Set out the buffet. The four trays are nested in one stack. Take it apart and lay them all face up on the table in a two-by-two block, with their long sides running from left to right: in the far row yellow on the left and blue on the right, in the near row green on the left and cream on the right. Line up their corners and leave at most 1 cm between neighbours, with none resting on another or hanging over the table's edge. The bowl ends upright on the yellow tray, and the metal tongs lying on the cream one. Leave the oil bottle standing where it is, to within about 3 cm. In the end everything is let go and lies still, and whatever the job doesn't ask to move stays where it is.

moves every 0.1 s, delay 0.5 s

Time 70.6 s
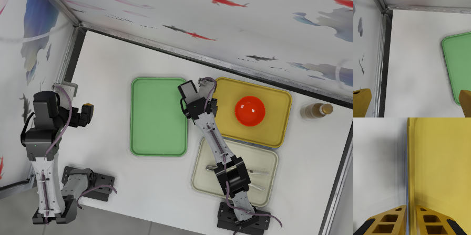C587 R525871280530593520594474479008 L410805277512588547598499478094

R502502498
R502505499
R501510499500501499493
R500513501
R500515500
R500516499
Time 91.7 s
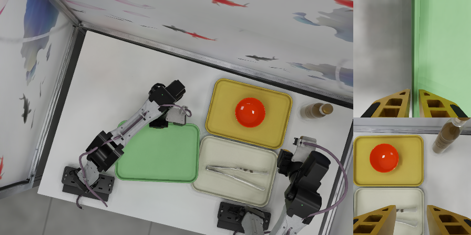C587 R584806236507588547597505477031 L477865262492595470494470405007

L502501496498502498494
L502500495498502498494
L502499496498502498494
L502499496498502498494
L502499496
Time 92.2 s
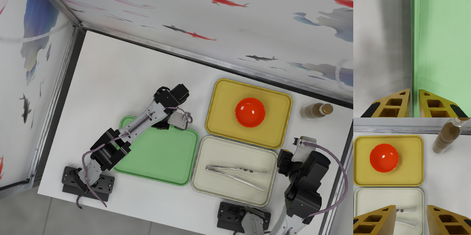C587 R584806236507588547597505477031 L477875261489595472481471406007

L502499496
L502499496
L502499496
L502499496
L502499496
L502498496
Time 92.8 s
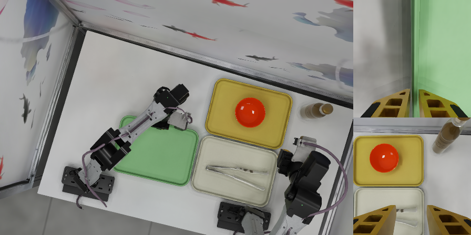C587 R584806236507588547597505477031 L477875261489595472480471407007

L502498497
L503498498
L503498498
L503498498
L503498498
L503498498
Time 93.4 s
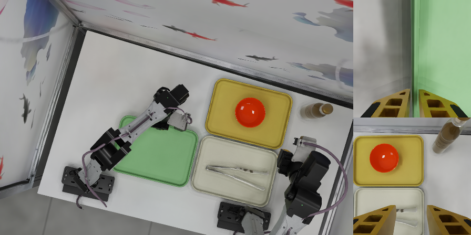C587 R584806236507588547597505477031 L477875261489595472478470407007

L503498498
L502498498
L502498499
L501498500
L501498500
L500498500
L500498500
L501501501
L502503501
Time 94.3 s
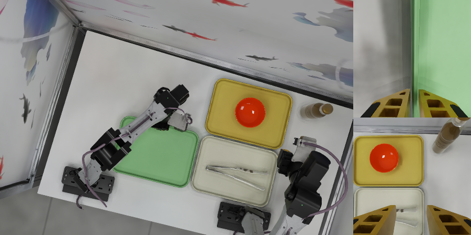C587 R584806236507588547597505477031 L478875260490595471478469407007

L503508501
L502513500
L501515499
L499514498
L499510498
L499507499
L499505499
L499504499
